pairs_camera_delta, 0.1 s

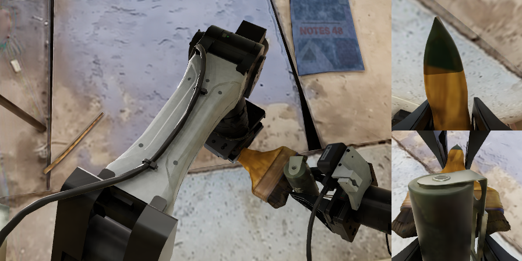R 177 88 539, -67 -17 72, 56 -75 34, 44. L 73 36 603, 21 53 82, 67 -69 27, 33. Camera 707, 0 -40 -92

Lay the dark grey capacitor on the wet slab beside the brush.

R: position x=-2 y=-1 z=-2 rotation rx=+0.5 ry=-1.0 rz=-0.7 grip=-44 | L: position x=+5 y=+15 z=+7 rotation rx=+0.5 ry=-0.6 rz=-0.5 grip=-33
